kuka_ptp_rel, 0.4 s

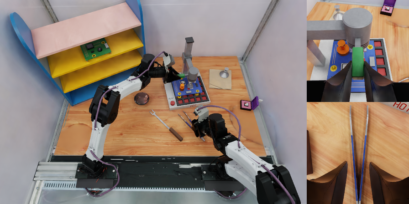R joints 19 50 11 4 -12 -8, 229 -192 49, 68 46 -57, 56 -83 -1, 38. L joints -30 128 98 17 49 10, 461 -104 185, 17 -97 -15, -98 -17 0, 18. Camera -180 -12 966, 52 4 -85, 2 -100 -4

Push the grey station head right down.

R: PTP_REL {A1 -0.23, A2 1.88, A3 -1.59, A4 3.07, A5 -0.19, A6 0.14}
R: GRIP(37.9)
L: PTP_REL {A1 -0.02, A2 -0.04, A3 -0.07, A4 0.02, A5 -0.02, A6 0.01}
L: GRIP(0.0)
